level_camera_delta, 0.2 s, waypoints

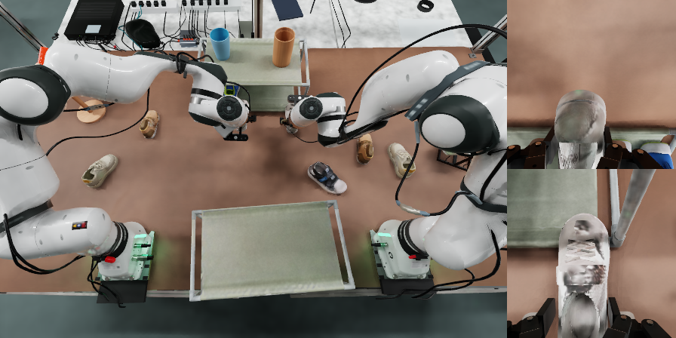R 171 911 573, -2 91 42, 100 2 -1, 62. L -66 835 544, 2 89 46, -100 -1 5, 49. Camera 932, -1 94 35, 100 1 0

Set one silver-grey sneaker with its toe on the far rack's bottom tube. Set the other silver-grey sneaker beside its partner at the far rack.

R503470482499500499499 L499500500500500500460
